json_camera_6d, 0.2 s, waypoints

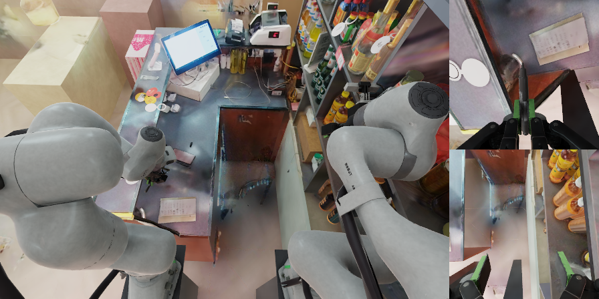R 358 -48 743, 4 10 99, 100 1 -4, 88. L -312 135 1018, -25 53 81, 93 38 4, 12. Camera 991, 0 -55 -83
{"right": {"position": [0.358, -0.048, 0.743], "rotation": [0.010, -0.995, 0.097, 0.999, 0.006, -0.043], "gripper": 0.088}, "left": {"position": [-0.312, 0.135, 1.018], "rotation": [0.282, -0.757, 0.590, 0.925, 0.377, 0.040], "gripper": 0.012}}

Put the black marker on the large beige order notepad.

{"right": {"position": [0.358, -0.048, 0.743], "rotation": [0.010, -0.995, 0.097, 0.999, 0.006, -0.042], "gripper": 0.088}, "left": {"position": [-0.269, 0.130, 1.028], "rotation": [0.048, -0.814, 0.579, 0.950, 0.216, 0.224], "gripper": 0.000}}
